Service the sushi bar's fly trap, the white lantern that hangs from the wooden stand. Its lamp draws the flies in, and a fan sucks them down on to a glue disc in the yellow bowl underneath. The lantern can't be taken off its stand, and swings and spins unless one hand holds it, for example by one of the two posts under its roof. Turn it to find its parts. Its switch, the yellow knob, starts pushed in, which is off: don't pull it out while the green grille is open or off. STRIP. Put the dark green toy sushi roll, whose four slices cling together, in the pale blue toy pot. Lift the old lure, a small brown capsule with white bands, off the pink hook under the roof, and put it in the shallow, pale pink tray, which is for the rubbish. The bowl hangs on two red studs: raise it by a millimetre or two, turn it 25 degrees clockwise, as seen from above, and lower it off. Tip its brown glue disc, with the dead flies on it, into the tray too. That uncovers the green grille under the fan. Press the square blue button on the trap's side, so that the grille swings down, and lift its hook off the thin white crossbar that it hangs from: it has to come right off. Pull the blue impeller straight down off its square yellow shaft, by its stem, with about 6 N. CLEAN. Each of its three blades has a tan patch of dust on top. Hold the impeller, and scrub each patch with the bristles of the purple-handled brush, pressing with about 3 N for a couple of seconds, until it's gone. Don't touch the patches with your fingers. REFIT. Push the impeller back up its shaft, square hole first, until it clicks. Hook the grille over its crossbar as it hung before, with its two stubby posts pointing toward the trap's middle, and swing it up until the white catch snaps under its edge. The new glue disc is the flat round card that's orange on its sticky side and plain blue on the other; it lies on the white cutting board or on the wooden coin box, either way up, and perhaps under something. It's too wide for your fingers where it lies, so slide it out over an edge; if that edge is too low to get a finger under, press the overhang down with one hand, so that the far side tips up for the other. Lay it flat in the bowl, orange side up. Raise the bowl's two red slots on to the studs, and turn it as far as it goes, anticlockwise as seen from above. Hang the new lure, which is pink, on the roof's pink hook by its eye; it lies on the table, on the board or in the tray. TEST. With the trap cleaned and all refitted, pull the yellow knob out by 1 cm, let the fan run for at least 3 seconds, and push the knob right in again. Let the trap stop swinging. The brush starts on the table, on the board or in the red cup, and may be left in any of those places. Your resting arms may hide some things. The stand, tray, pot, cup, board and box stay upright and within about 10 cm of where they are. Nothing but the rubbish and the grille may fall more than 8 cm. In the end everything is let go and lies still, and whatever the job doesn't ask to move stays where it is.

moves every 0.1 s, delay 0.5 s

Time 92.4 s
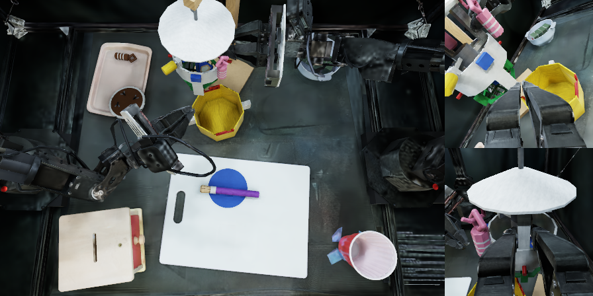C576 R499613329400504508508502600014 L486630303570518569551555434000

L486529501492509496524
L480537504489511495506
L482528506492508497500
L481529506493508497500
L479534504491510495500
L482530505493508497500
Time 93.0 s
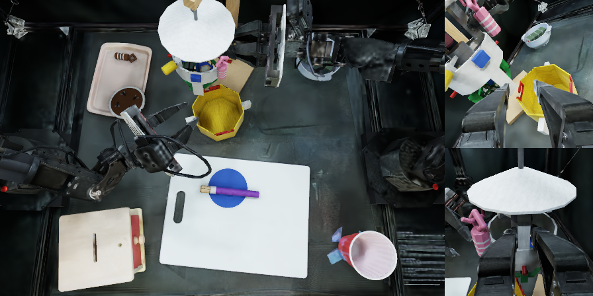C576 R499613329400504508508502600014 L485633302574518565551549429030

L481531505493509498500
L478537505491510496500
L479531505493507498500
L481529504494507498500
L483529502493508498500
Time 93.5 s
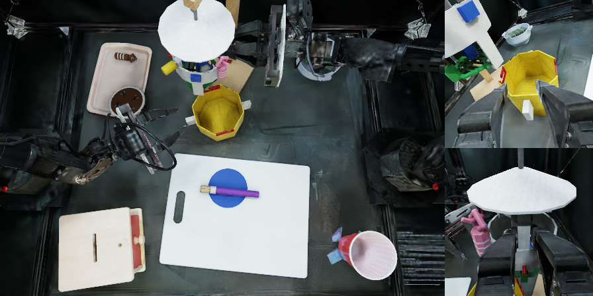C576 R499613329400504508508502600014 L479644303584517551544531416033

L482529506492507498500
L483525504493505499500
L491518503495503500500
L497514503497502501500
L500512504
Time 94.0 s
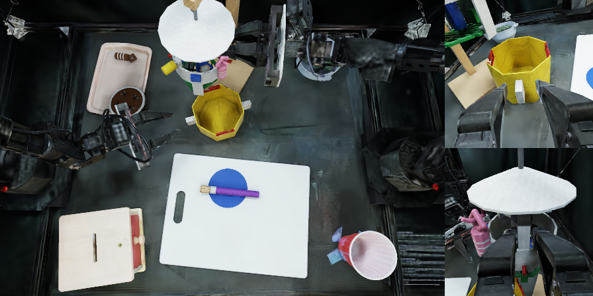C576 R499613329400504508508502600014 L474654303592514537534518408033

L501509506
L502508506498499501500
L502509507
L501510506498499502500
L500509505
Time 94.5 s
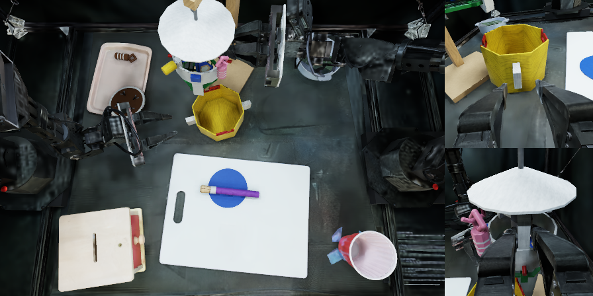C576 R499613329400504508508502600014 L472661305595512529527510404033

L497507505
L495506504
L495505504
L495505503
L495505503
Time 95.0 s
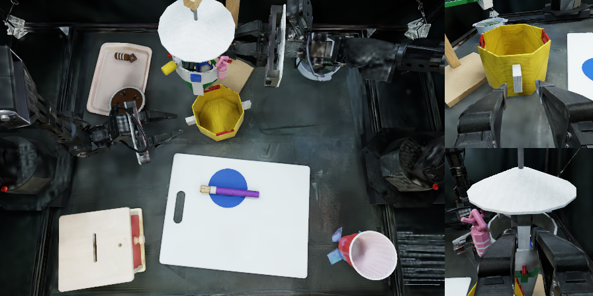C576 R499613329400504508508502600014 L475663306595512527526509404033

L495505503
L496504502
L497502501
L498501500
L498501500
L498501500
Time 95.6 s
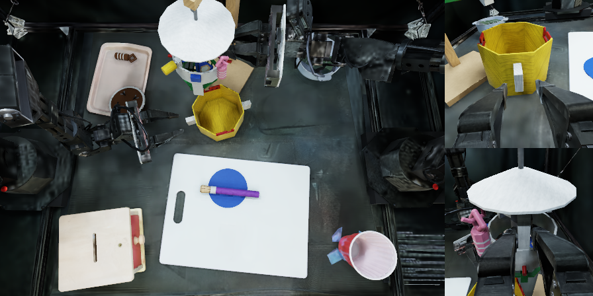C576 R499613329400504508508502600014 L475664306595512528527508404033

hold
hold
hold
hold
L509503503
L518505506500499499500
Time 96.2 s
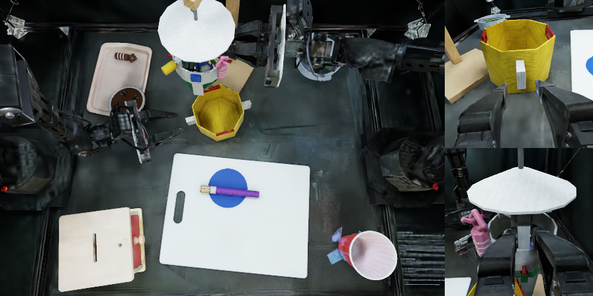C576 R499613329400504508508502600014 L475664307595513529528508404033

L522504507
L521502506501499497500
L518500504
L516499502
L512498500
L508497499
L506496498
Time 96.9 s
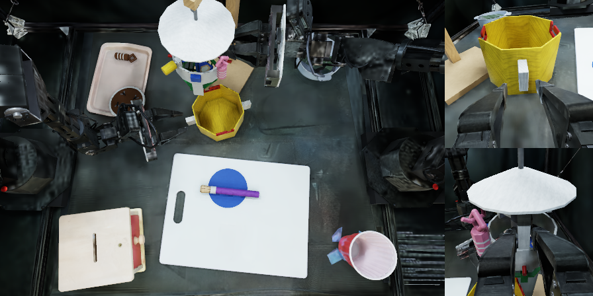C576 R499613329400504508508502600014 L478666309594514530529508405033

L506496498
L506497498500501499466
L506497498500501499466
L505496498500501498480
L503496499500501498489
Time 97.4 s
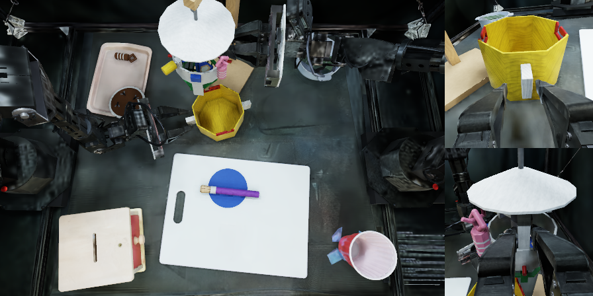C576 R499613329400504508508502600014 L481667310594513531530508405033

L502497499500500499489
L501498500501500499489
L503494499
L504491498
L517489494499501500490
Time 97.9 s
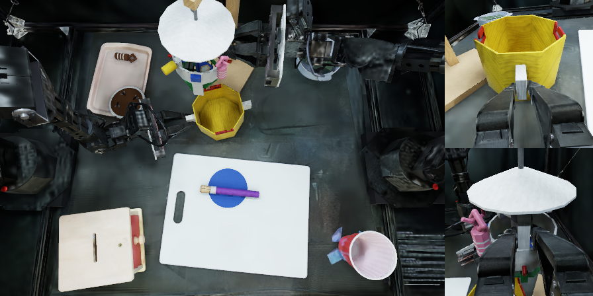C576 R499613329400504508508502600014 L482667310594513530529508405012

L529489492497502502490
L535492491496504503490
L535494493496504503490
L530496495497503502490
L519495496
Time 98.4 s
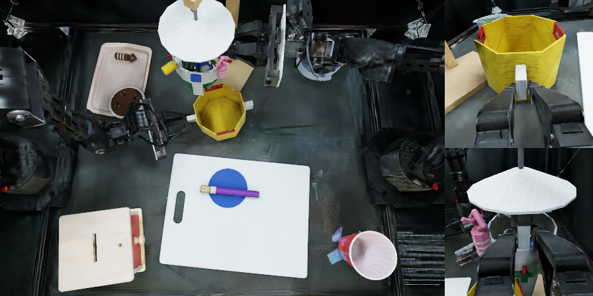C576 R499613329400504508508502600014 L484666309595513530529508405012

L516494496498501500490
L516495497498501500490
L517494498499501500490
L515494499499501500490
L512494498
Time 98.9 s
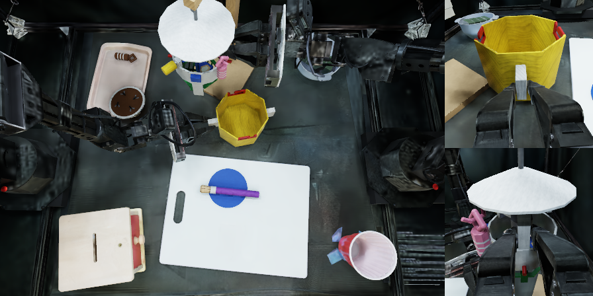C576 R499613329400504508508502600014 L497665306595519524524504403012

L511494498499501500490
L511494498
L512493499499501499490
L510493499
L507494499
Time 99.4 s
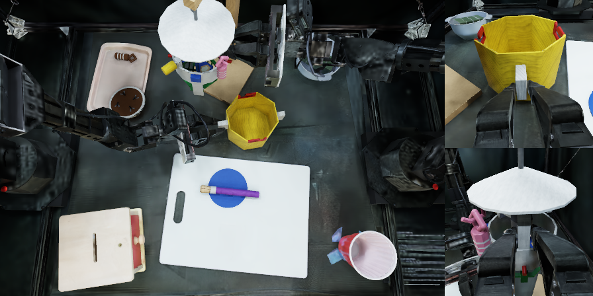C576 R499613329400504508508502600014 L502665305595521522523502403012

L504495500
L504495500
L503495500
L503495500
L502496500
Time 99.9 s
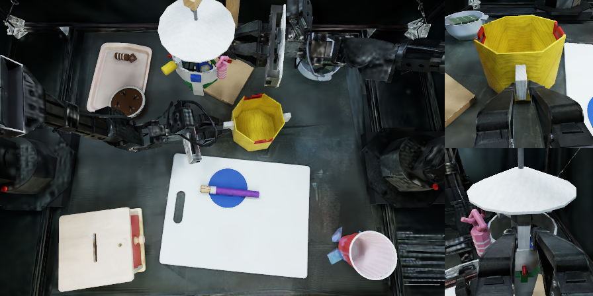C576 R499613329400504508508502600014 L506664304595523521522500402012

L502496500
L501497500
L500498500
hold
hold
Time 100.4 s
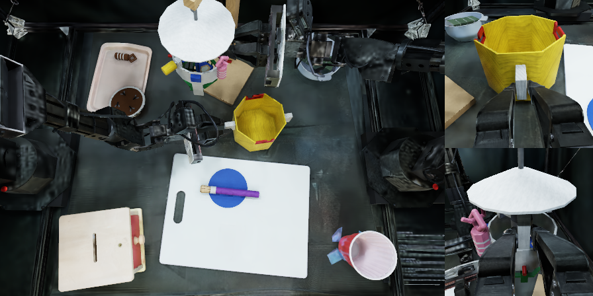C576 R499613329400504508508502600014 L506664304595522521521500402012

hold
hold
hold
L500504500
L500507500
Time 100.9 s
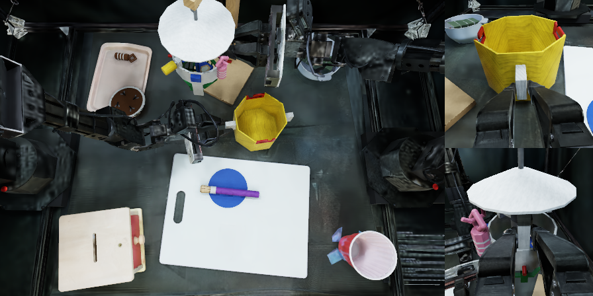C576 R499613329400504508508502600014 L507663304595521521521500402012

L500509500
L500513500
L500514500
L499514500
L499511500
L499508500
L499507500500501501525
L499507500500501501525
L499508501499500502519
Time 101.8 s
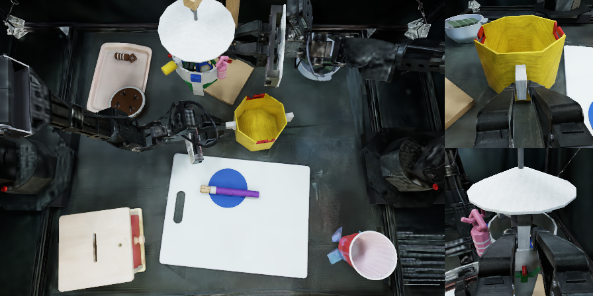C576 R499613329400504508508502600014 L507664304596520521521500402012

L499507501
L498505502
L499503501
L499502501
L499502501
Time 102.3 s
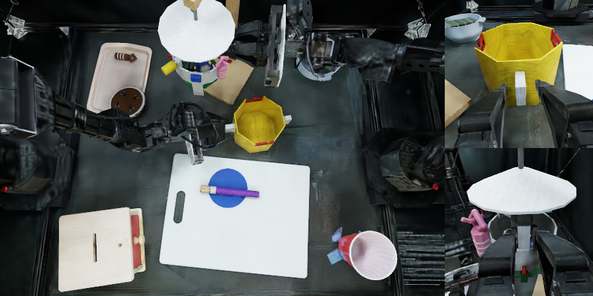C576 R499613329400504508508502600014 L507666304596520520520500402034

hold
hold
hold
hold
hold
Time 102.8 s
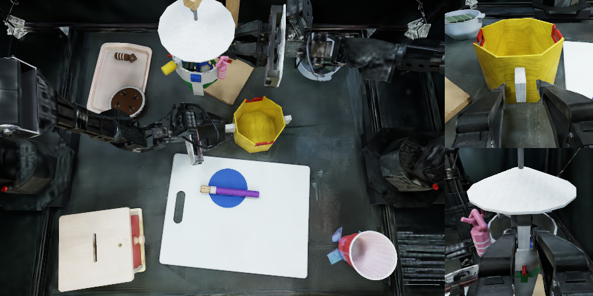C576 R499613329400504508508502600014 L507667304596522520520500402035

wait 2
L491496499
L482493497
L470484494502499500500
L463476493504497500500
L469470494509494503500
L479468493512491505500
L485467492513490506500
L486469493513488507500
L487470496513487507500
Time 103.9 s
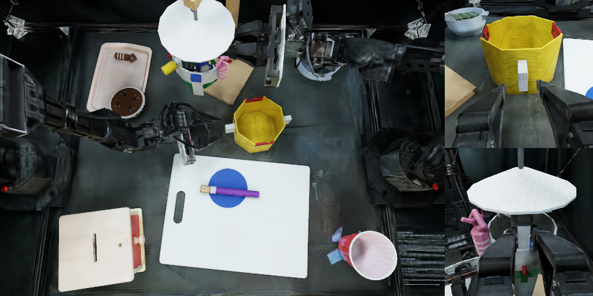C576 R499613329400504508508502600014 L502666304595523521522500402035

L488469496513487507500
L490467497513487506465
L491465497512487505465
L491465497513487505478
L492464497513487505500
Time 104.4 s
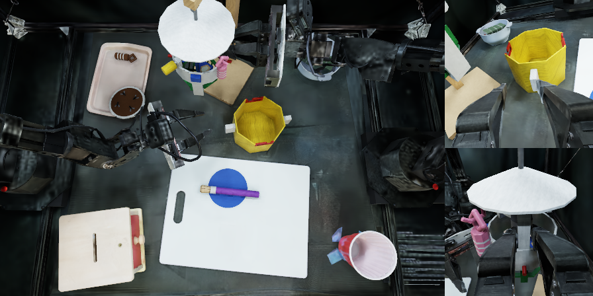C576 R499613329400504508508502600014 L492651303588524542536524410035

L492464496513488505500
L491465496513488505500
L492464497514487505500
L493462499515487505500
L499474503510492502500
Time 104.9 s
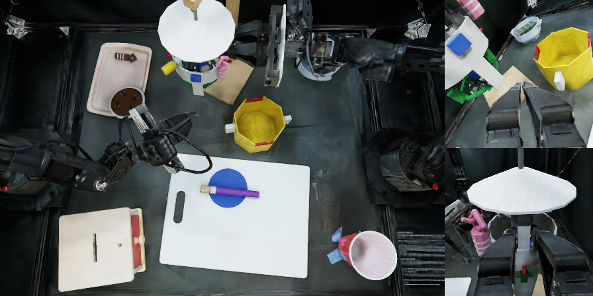C576 R499613329400504508508502600014 L487638304574522564548549427000

L505487504505496500500
L508495505
L508496506502500500500
L508497506
L508498505502500501500
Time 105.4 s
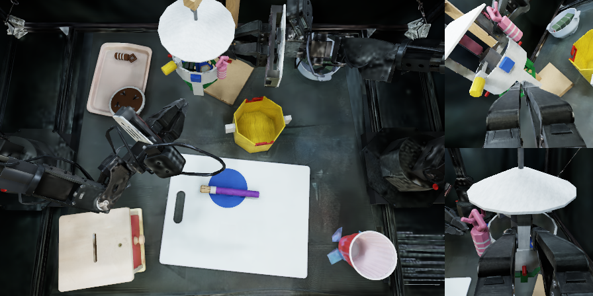C576 R499613329400504508508502600014 L483623305557513581554568451000

L508498505
L507497503
L506497501
L505498499
L505498498
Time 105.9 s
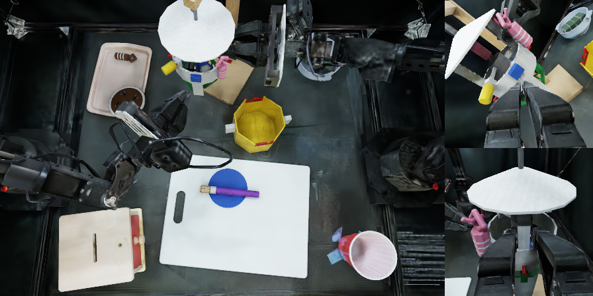C576 R499613329400504508508502600014 L484621308555511583556570455000

L504498498
L503499499
L502499499
hold
hold
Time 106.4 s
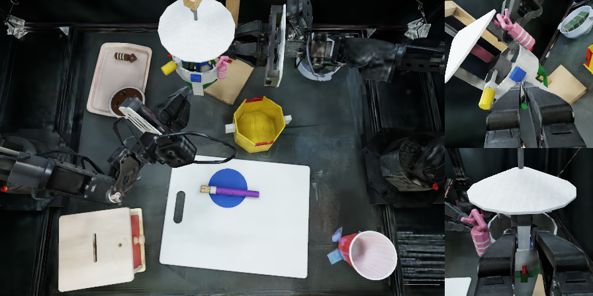C576 R499613329400504508508502600014 L485621309554510584556570455000

hold
L506501505501502499500
L512501511502504499500
L511502514501503499500
L507501513
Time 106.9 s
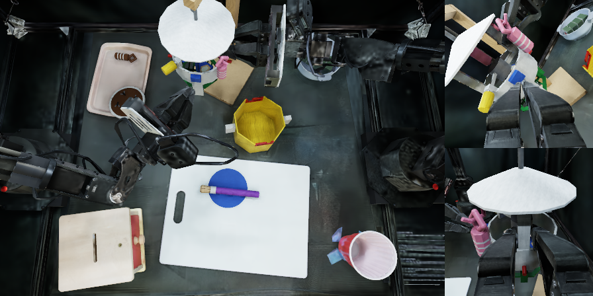C576 R499613329400504508508502600014 L486621309555510583555570455000

L504501511
L503500510
L501500509
L499500507
L499500505
L499500504
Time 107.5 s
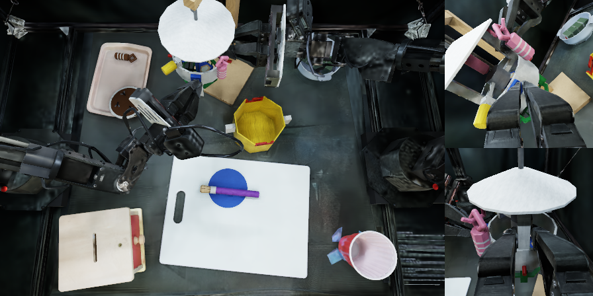C576 R499613329400504508508502600014 L490621313558508581554571455000

L495500498
L492500490
L486500479501500500500
L481500470502502501500
L480504477506507503534
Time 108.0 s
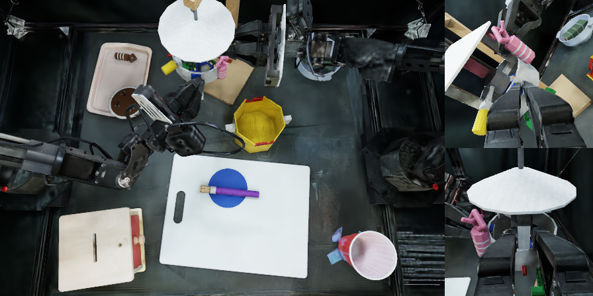C576 R499613329400504508508502600014 L491621314559508580553571454000

L481507487510511505534
L482510500513513507524
L482511505514515508506
L481514510514516508500
L481517511515516509500
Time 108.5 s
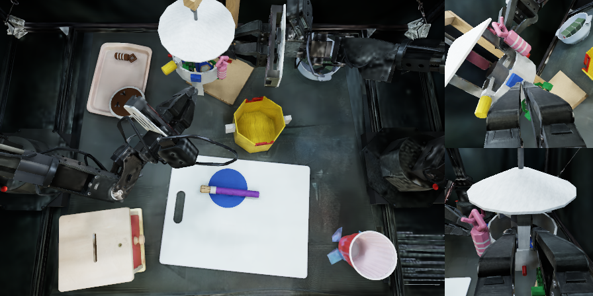C576 R499613329400504508508502600014 L487621308559507580553572455004

L482520513515516509500
L482523515515516509500
L481526520514515509500
L481531522514515510500
L486522513509510507500
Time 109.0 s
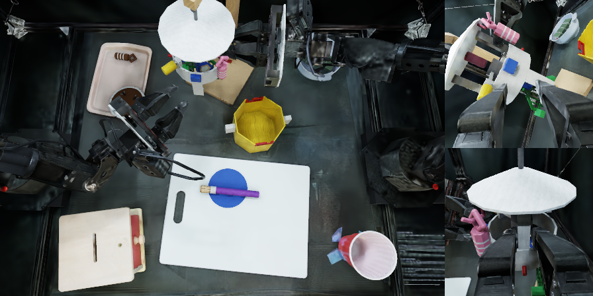C576 R499613329400504508508502600014 L480626309574499567535585462033

L487523513507510506500
L488526514508512506500
L485525519507508506500
L485525518507508506500
L490524513507510505500
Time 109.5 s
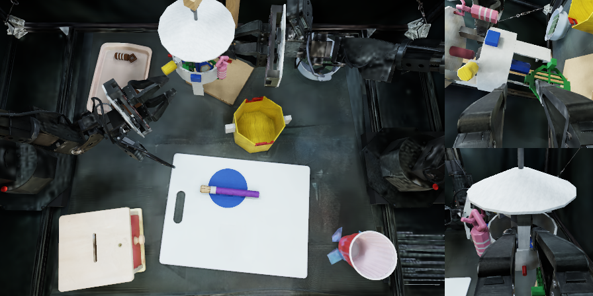C576 R499613329400504508508502600014 L474634319587496549518596477033

L490521516506508504500
L492517514505507503500
L495510506503505502500
L501507504502503502500
L506506503501502501500
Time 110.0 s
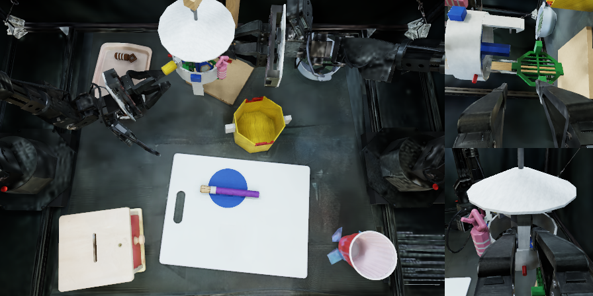C576 R499613329400504508508502600014 L470643326593498537507599487033

L507506503501502501500
L506506503
L505505503500501501500
L505505503500501502500
L505504504
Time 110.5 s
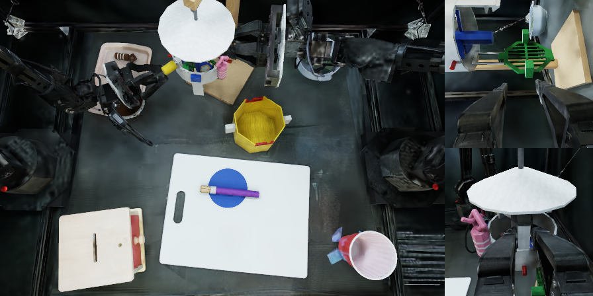C576 R499613329400504508508502600014 L467649333596500528502600495033

L503504503500500501500
L501503500
L499502499
L499501499
hold
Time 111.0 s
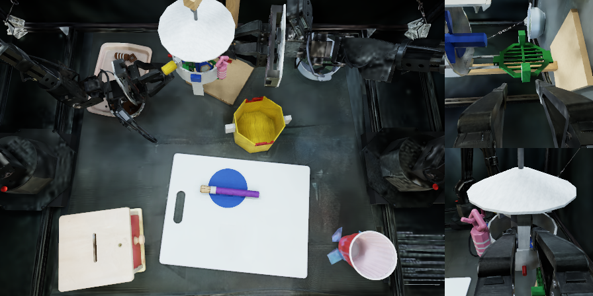C576 R499613329400504508508502600014 L471651335597500525500600497033

hold
hold
L499501498
L499501498
L499501498
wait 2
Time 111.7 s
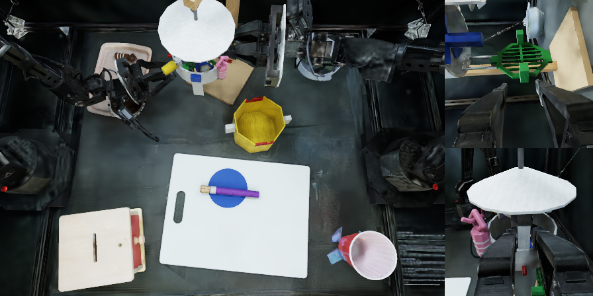C576 R499613329400504508508502600014 L472652336597501525500600497033

hold
L506501499
L512502498
L515502497500502500500
L512501499
L510499502
L511499501
L512500500
L512500500
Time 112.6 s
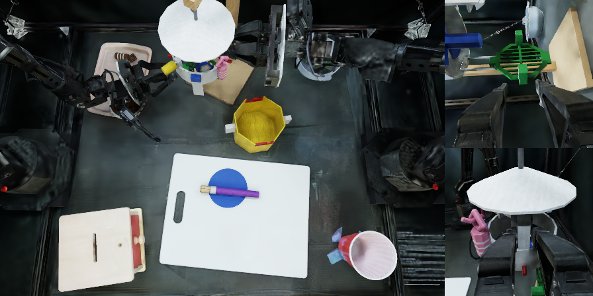C576 R499613329400504508508502600014 L472652336597501526500600496033

L512499501
L511499501
L508498501
L505499501
L504498501
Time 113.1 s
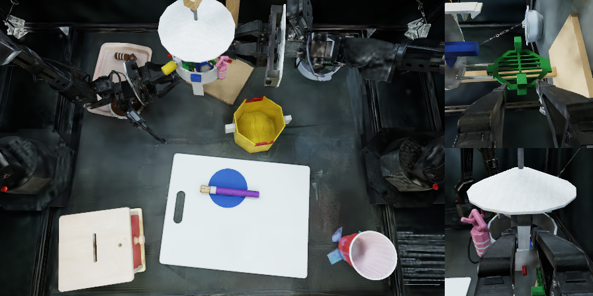C576 R499613329400504508508502600014 L476653335597501525499600496033

L504498501
L504498501500501499467
L504498501500501499467
L502498501500500499480
L501499501500500500490
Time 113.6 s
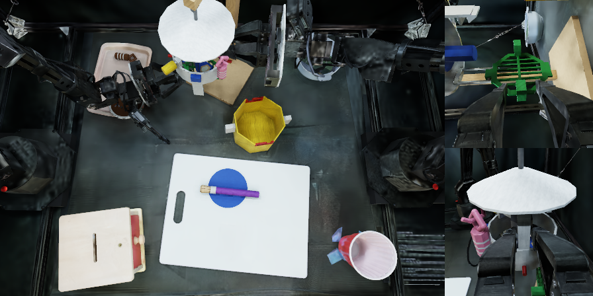C576 R499613329400504508508502600014 L479653335597502525499600496033

L501500500500500500490
L501499501500500500490
hold
hold
hold
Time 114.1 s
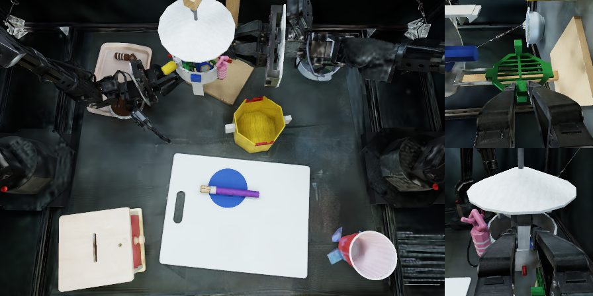C576 R499613329400504508508502600014 L479653335597501524500600496011

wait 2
L500496500
L500493500
L500492500
L500489499
L499489498
L498492499
L497495496
L497497493
L497498490
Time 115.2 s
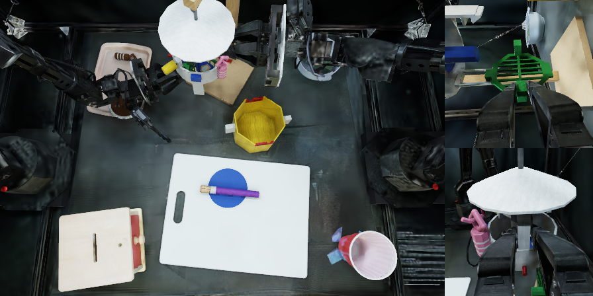C576 R499613329400504508508502600014 L480652335597502524499600496011

L496499488
L496500490
L496500491
L496499490
L497499490
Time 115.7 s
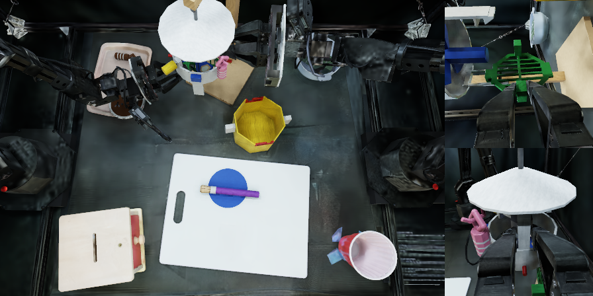C576 R499613329400504508508502600014 L480649335597501524500600496011

L497499493
L497500496
L497500496
L497499497
L497500497
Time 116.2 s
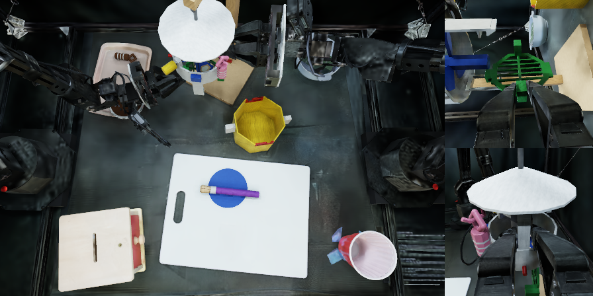C576 R499613329400504508508502600014 L480649332597501524500600496011

L497500497
L498499498
hold
hold
hold
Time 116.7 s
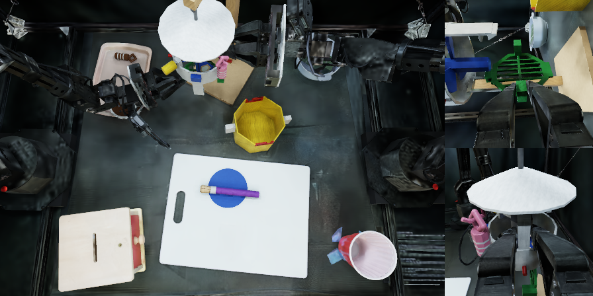C576 R499613329400504508508502600014 L480649331597501524500600496011

hold
L490500501
L480500501
L468499505
L460498507499498499490
L464499505
L475498500493497498490
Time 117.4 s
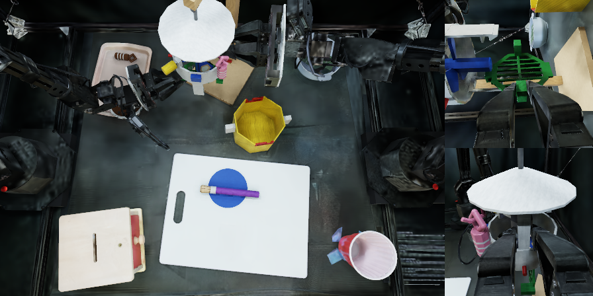C576 R499613329400504508508502600014 L479649330597501524500600496011

L484497496488495497490
L492497493484494497490
L497498492483493496490
L500501491482493496490
L500503491482492496490
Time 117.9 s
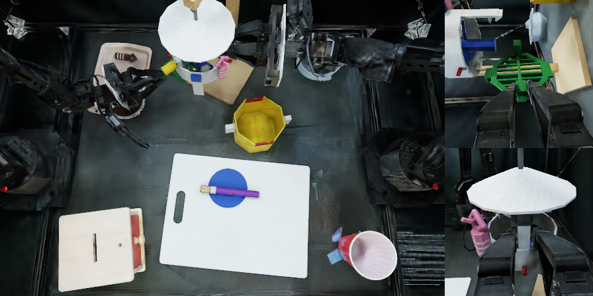C576 R499613329400504508508502600014 L466648331597500525501600495011

L500504492484493497490
L499505494487494498490
L499506495488494498490
L499506495488495498490
L500507494488495498490
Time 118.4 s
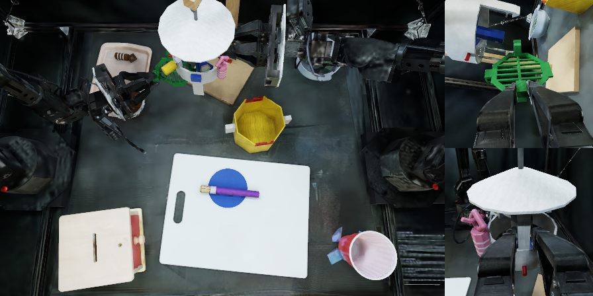C576 R499613329400504508508502600014 L463646328594500534510596472011

L500508494487494498490
L500509493487494498490
L500509493486494498490
L499511492483493498490
L499513490481492497490
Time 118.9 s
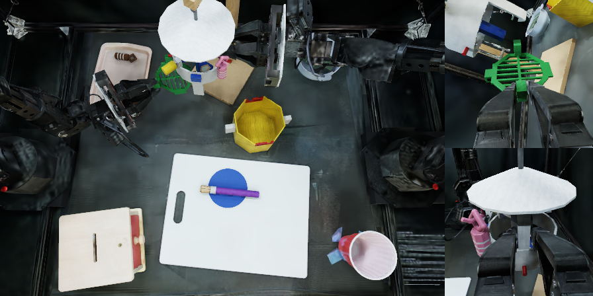C576 R499613329400504508508502600014 L464647324591503542518588455011

L500512490483493497490
L500511492486493498490
L499510495487493498490
L500509495487494498490
L501509495488494498490
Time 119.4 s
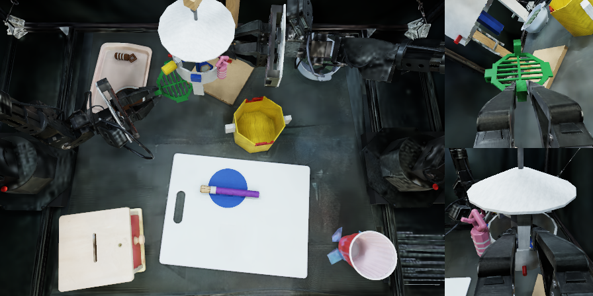C576 R499613329400504508508502600014 L464650321587508549528574439011

L502508495488495497490
L504508494488495497490
L504508494488494497490
L504511492485493496490
L505513491482492495490
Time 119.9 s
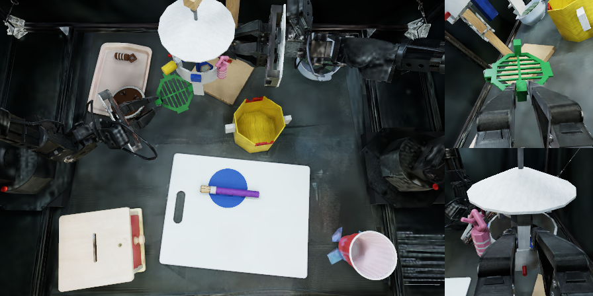C576 R499613329400504508508502600014 L464654317582515555537558428011

L505515491482493495490
L504516491484493496490
L504520491483492496490
L504524490483493497490
L504519493487495498490
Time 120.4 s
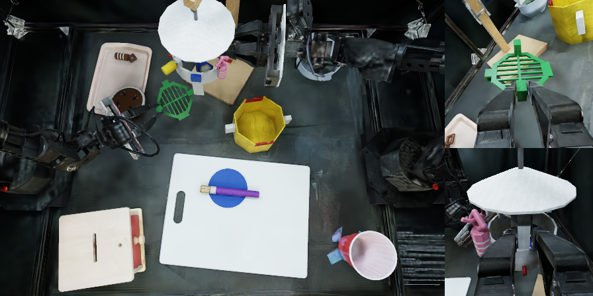C576 R499613329400504508508502600014 L464658313578523559547540422011

L503517496493497500490
L503516498497499500490
L503516498498499501490
L503514498
L504512498
